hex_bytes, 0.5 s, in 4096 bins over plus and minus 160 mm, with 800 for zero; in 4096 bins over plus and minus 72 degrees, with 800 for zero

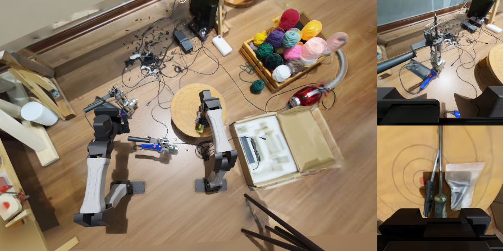R 142 920 234, 0 100 3, 97 1 -25, 28. L -289 849 220, -2 67 74, 100 -1 3, 73. Camera 1079, 7 97 25, 100 -8 0

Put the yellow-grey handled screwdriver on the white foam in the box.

82790551A87C9027C6FFF800800800800800800024
